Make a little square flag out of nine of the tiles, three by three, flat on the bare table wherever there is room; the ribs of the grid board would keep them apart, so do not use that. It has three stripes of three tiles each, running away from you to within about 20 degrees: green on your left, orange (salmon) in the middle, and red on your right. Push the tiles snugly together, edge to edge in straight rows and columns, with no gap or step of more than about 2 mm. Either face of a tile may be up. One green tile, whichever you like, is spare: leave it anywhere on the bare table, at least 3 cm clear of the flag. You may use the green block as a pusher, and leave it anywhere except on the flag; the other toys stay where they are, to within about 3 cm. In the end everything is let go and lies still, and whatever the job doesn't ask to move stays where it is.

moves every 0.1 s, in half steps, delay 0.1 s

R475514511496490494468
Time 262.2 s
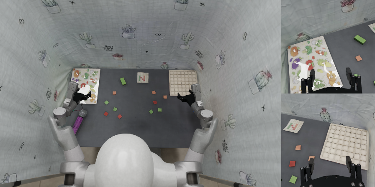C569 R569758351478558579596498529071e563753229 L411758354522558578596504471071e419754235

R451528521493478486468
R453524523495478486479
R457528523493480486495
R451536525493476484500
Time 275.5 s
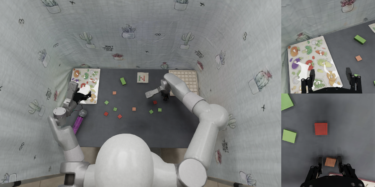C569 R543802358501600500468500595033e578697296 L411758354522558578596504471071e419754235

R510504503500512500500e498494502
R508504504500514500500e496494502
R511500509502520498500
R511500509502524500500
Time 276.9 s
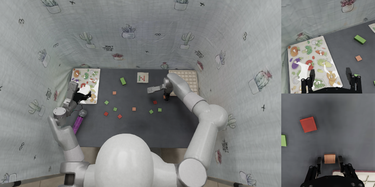C569 R547804360501600500490500600038e577699296 L411758354522558578596504471071e419754235

R498512498
R498506498
R498504498
R498504496
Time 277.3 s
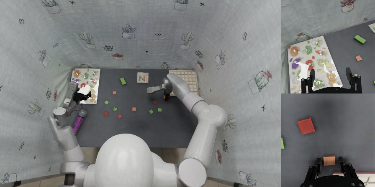C569 R547805360501600500492500600038e577699296 L411758354522558578596504471071e419754235

R500504496
R500504496
R498504496
R498504496
R500504496
R500504496500500502477
R500504496500500502477
R500504496498500500484
R500502498498500500493
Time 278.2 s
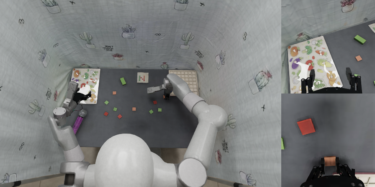C569 R546805360500600500492500600023e577700296 L411758354522558578596504471071e419754235

R500502498500500500493
R500502498500500500493
R500488498
R500476498
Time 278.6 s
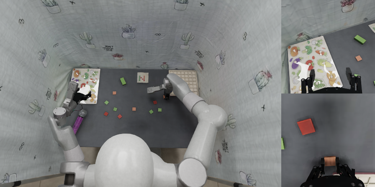C569 R546805359500600500492500600023e577699296 L411758354522558578596504471071e419754235

R474470496500486500490
R446472493502472500490
R446480493502474502490
R443484491502474502490
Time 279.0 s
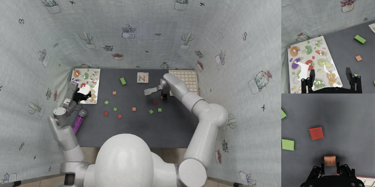C569 R540801357500600499480501598023e577697297 L411758354522558578596504471071e419754235

R439486488502468500490
R447488491500474500490
R450490493500472500490
R441490489502466500490
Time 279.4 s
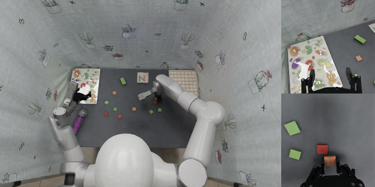C569 R529800354500600499462501592023e573695299 L411758354522558578596504471071e419754235

R453492493502476500490
R453494493502474500490
R443494489502464500490
R431494486500458500490
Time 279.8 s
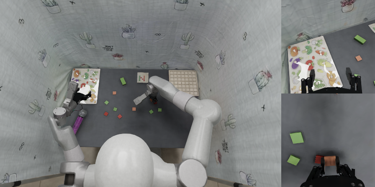C569 R519799352500600500443500582023e568695301 L411758354522558578596504471071e419754235

R433496488500460500490
R437500490502460500490
R441502489502460500490
R445502491502460500490
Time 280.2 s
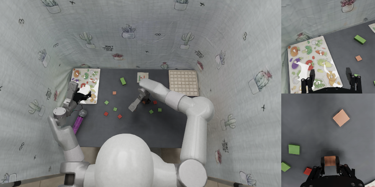C569 R506800348500600499422501562023e560695303 L411758354522558578596504471071e419754235

R447502491502460500490
R450502493502460500490
R454504495502460500490
R460504494500460500490
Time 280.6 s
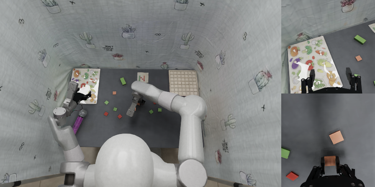C569 R496801345500600500407500537023e553695305 L411758354522558578596504471071e419754235

R466506494500460500490
R480504499502478500490
R486504499500478500490
R484504499500466500490
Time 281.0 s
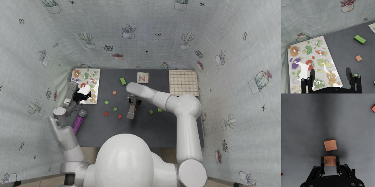C569 R490802344500600500401500514023e547696305 L411758354522558578596504471071e419754235

R488510499500476500490
R496514500502494500490e502524496
R502514502e508528494
R498510498
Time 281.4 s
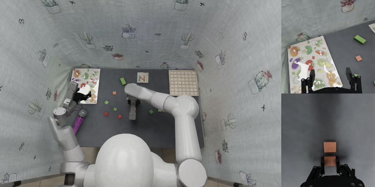C569 R489804344501600501400501501023e545697305 L411758354522558578596504471071e419754235

R500504496
R500498492
R499498490
R502498494
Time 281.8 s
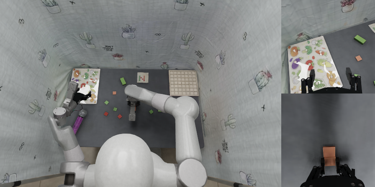C569 R488806342500600500400500502023e546699304 L411758354522558578596504471070e419754235

hold
R502498502e508508498
R502498504e506508498
hold
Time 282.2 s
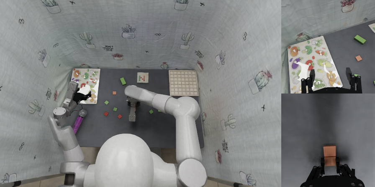C569 R488805342501600501400501501023e547700304 L411758354522558578596504471070e419754235

hold
R502498502
hold
hold
hold
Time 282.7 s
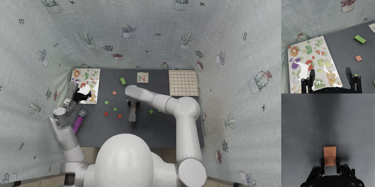C569 R489805341500600500400500502023e547700304 L411758354522558578596504471070e419754235

hold
hold
hold
R500500500498500500514 L500500500500500500468
R500500500498500500512 L500500500500500500468
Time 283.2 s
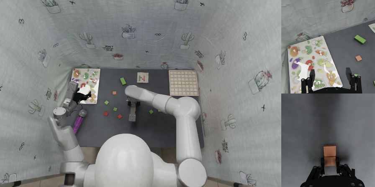C569 R489805342501600500400501501024e548700304 L411758354522558578596504471065e419754235

R498500500500500500508 L500500500500500500479
L500500500500500500495
hold
hold
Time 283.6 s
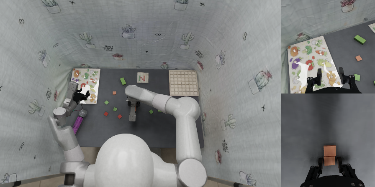C569 R489805342500600500400500501033e547700304 L411758354522558578596504471040e419754235

hold
R500486500
R500470500
R525460513 L514508505496508504500
R550458525502504502500 L527516510493514510500
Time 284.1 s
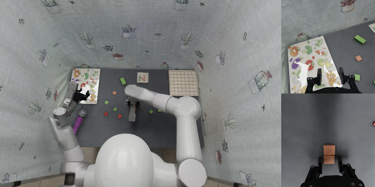C569 R489802341501600500400501501033e549698304 L411758354522559578595504470040e418754236

R566458530 L533520512489518513500
R545468521 L525514509492512508500
R545472521500504500500 L523516509492512508500
R553468523 L529524510491516511500
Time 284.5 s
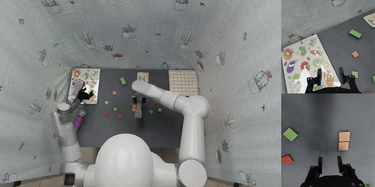C569 R499796345500600500400500503033e558693304 L417762356525565572591509460040e413752239

R566464530502504500500 L533526512491518513500
R539476520 L521516509494512508500
R539476520502504500500 L521516509492512508500
R551472521 L527524510491516513500
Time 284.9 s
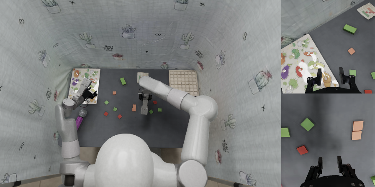C569 R508791349500600500400500505033e564690303 L422766358527571565586512450040e408750243

R566466528500504500500 L531528512489520513500
R566468528500506500500 L531530512489520513500e462474536
R568470530502506500500 L529528512489518515500e462472538
R564472528 L525528511489518515500
